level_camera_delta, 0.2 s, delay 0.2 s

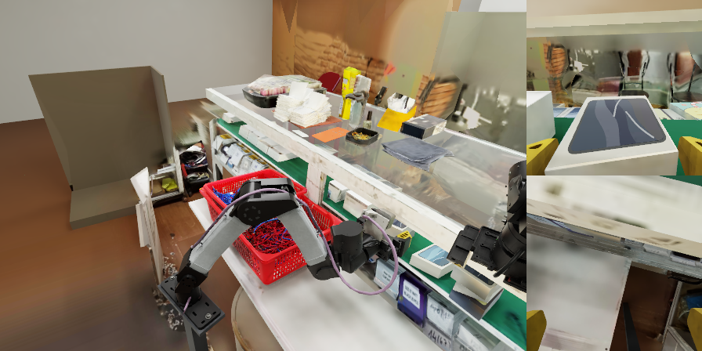R 394 390 344, 32 88 35, 73 1 -69, 94. L 353 518 637, 80 -14 58, 59 1 -81, 78. Camera 579, 0 49 87, 100 0 0

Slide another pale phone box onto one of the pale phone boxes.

R500500500 L500500500500500500447
